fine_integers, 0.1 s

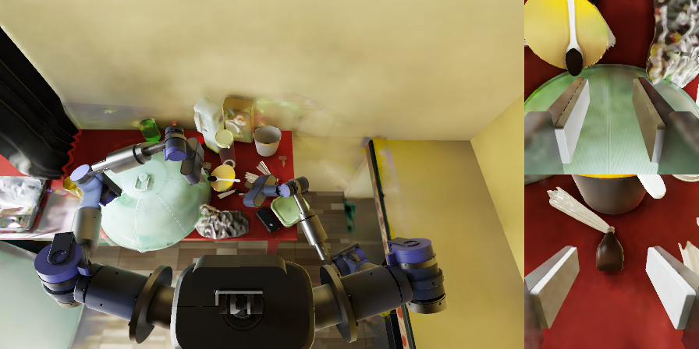R 475 34 57, 33 56 -76, 86 -51 0, 47. L 470 199 213, -2 -14 -99, -100 4 1, 30. Camera -92 -32 1332, 46 -1 -89, 0 -100 1
47466,3380,5723,-23138,-13268,-8507,4736,46975,19935,21317,20945,-21878,1387,3034

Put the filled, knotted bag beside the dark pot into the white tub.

47558,3725,4851,-23110,-13341,-8472,4634,46970,19935,21294,20945,-21879,1385,3034
